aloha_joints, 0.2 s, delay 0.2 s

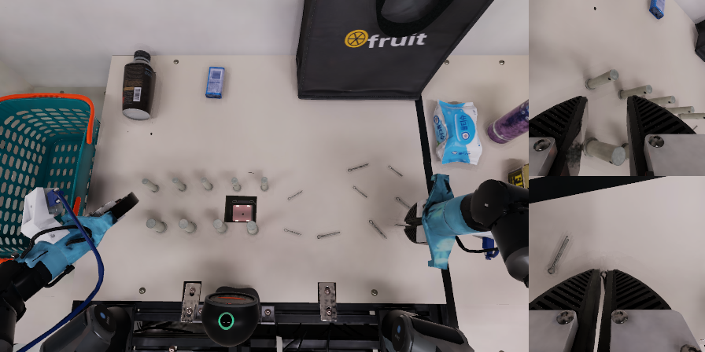R joints -15 76 -39 5 56 83, 198 -316 48, 5 6 -100, -99 15 -4, 5. L joints 38 54 -15 -65 52 57, 231 254 95, 69 -35 -64, 15 -79 60, 32. Camera 107 -24 691, 29 1 -96, 1 -100 -1
[0.656, 0.947, -0.258, -1.126, 0.899, 0.994, 0.34, -0.265, 1.324, -0.681, 0.083, 0.970, 1.446, 0.05]

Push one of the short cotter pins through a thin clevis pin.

[0.656, 0.947, -0.258, -1.126, 0.899, 0.994, 0.35, -0.063, 1.391, -0.808, 0.160, 1.072, 1.458, 0.02]
